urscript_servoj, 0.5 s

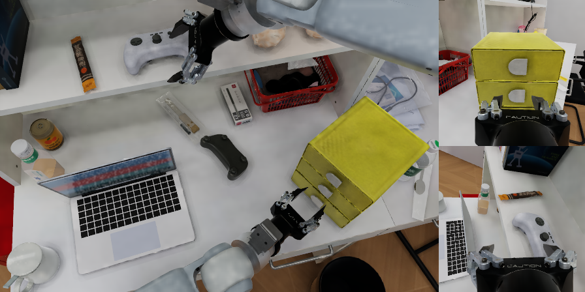R joints 64 75 -107 74 95 -15 -35, 644 71 402, 34 58 -74, 94 -21 27, 92. L joints 35 -59 43 -113 -42 23 -13, 388 -199 143, 45 -82 -36, -88 -48 0, 56. Camera 175 73 922, 45 -10 -89, -21 -98 0
servoj([1.1119, 1.3110, -1.8663, 1.2904, 1.6630, -0.2625, -0.6058]) # right
rq_move(25) # right
servoj([0.6164, -1.0355, 0.7583, -1.9680, -0.7363, 0.3929, -0.2287]) # left
rq_move(114) # left

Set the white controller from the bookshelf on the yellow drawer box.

servoj([1.0867, 1.2954, -1.8244, 1.2777, 1.6247, -0.2854, -0.6090]) # right
rq_move(18) # right
servoj([0.6028, -1.0073, 0.7189, -2.0513, -0.7723, 0.4273, -0.2394]) # left
rq_move(113) # left
